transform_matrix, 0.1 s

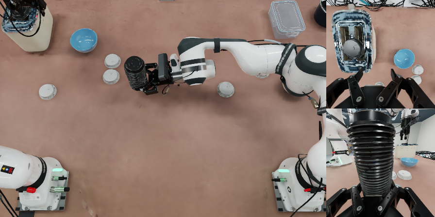R 409 151 80, -1 97 -26, 100 1 -1, 84. L 656 595 226, 2 3 -100, 4 -100 -3, 88. Camera -97 15 1034, 36 1 -93, 0 -100 -1
right matrix: 0.004 1.000 -0.014 0.409 0.261 0.013 0.965 0.151 0.965 -0.008 -0.261 0.080; gripper: 0.084
left matrix: 0.999 0.036 0.016 0.656 0.036 -0.999 0.029 0.595 0.017 -0.029 -0.999 0.226; gripper: 0.088

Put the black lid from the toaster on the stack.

right gripper: 0.073
left matrix: 0.999 0.036 0.000 0.683 0.036 -0.999 0.001 0.624 0.000 -0.001 -1.000 0.219; gripper: 0.089
